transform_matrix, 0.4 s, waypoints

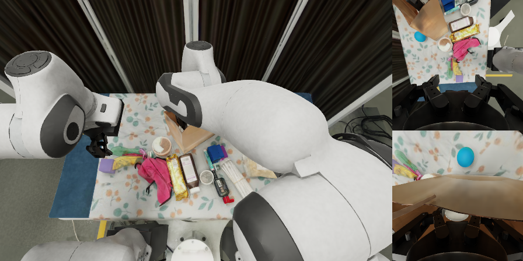R 460 26 173, -25 8 -96, 60 -76 -22, 56. L 329 256 320, -2 -1 -100, -100 -1 2, 85. Camera 121 -23 901, 39 4 -92, 5 -100 -2
right matrix: 0.756 0.605 -0.250 0.460 0.639 -0.765 0.084 0.026 -0.140 -0.223 -0.965 0.173; gripper: 0.056
left matrix: 0.009 -1.000 -0.022 0.329 -1.000 -0.009 -0.013 0.256 0.013 0.022 -1.000 0.320; gripper: 0.085

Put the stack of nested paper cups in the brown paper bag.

right matrix: 0.756 0.607 -0.245 0.454 0.644 -0.757 0.109 0.032 -0.119 -0.240 -0.963 0.137
